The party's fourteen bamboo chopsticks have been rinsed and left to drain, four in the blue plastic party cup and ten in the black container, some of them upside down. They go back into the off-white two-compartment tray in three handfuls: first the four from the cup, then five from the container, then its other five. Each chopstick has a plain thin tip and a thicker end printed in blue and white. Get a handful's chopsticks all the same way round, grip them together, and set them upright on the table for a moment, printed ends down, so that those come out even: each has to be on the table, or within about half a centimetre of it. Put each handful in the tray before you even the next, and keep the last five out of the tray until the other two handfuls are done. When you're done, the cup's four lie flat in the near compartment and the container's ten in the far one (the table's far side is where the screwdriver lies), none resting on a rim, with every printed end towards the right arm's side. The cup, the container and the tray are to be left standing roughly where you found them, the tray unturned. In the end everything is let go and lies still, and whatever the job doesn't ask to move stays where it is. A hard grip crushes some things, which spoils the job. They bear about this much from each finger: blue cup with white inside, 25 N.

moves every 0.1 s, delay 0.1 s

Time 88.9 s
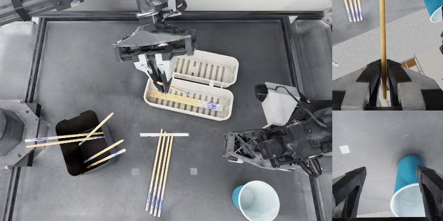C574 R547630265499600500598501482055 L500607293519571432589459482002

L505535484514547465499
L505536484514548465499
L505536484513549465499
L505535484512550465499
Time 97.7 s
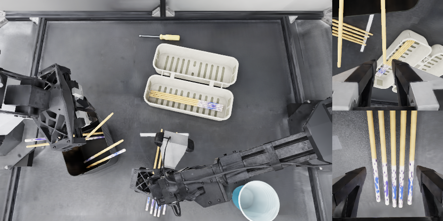C574 R496662249487599502597513481055 L461615285532594511470499595016

R502510501
R502507500
R502506500
R502506500
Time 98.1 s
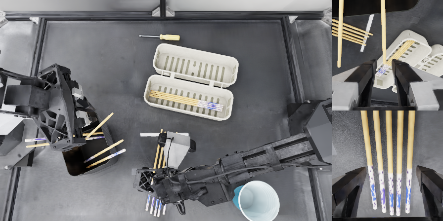C574 R497665249485599502597515481055 L461615285532594511470499595016

R502506500
R502506500
R502506500
R501505500
R502505500
R501505500
R501503500
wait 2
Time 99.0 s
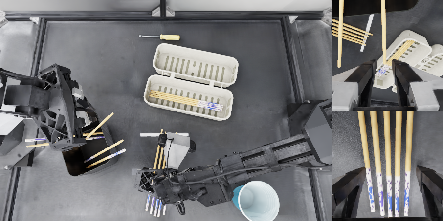C574 R497666249486599502597514481055 L461615285532594511470499595016

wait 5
R496502502
R493505505500501499500
R491503504
R491503505
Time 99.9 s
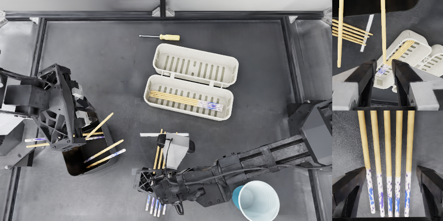C574 R496666249487599503597513481055 L461616285532594511470499595016

R493504505500501498500
R496505505499500497500
R498505503499500494500
R500504501498500492500
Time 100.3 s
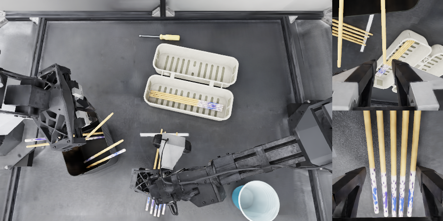C574 R495667249490599502598510482056 L461616285532594511470499595016

R500505502498500492500
R500506502499500493500
R499505502499501495500
R499505503
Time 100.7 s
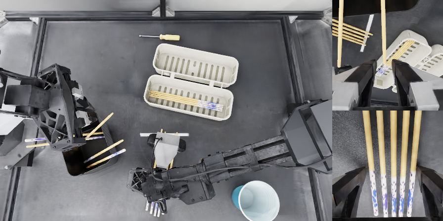C574 R495667249498600500598502482056 L461616285532594511470499595016

R500505503
R499504503
R499504503
R499504503
R499504503
R499505503
R499504503
R499504503500500500492
R499504503500500500492
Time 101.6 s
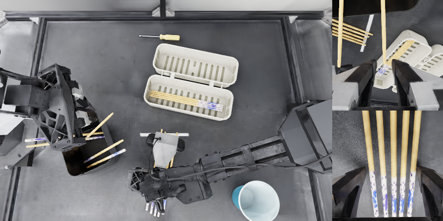C574 R495667249499600500598501482055 L461616285532594511470499595016

R499504503500500500485
R499504503500500500488
R498504503500500500484
R498503505501500500489
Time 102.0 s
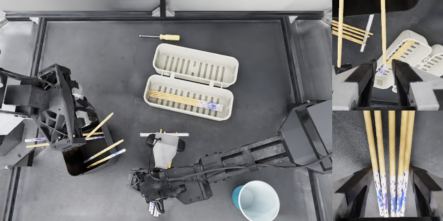C574 R496667248500600499598500482038 L461616285532594511470499595016

R498503505501500501485
R498503504501500501489
R498504505500501500493
R499503505500501500495
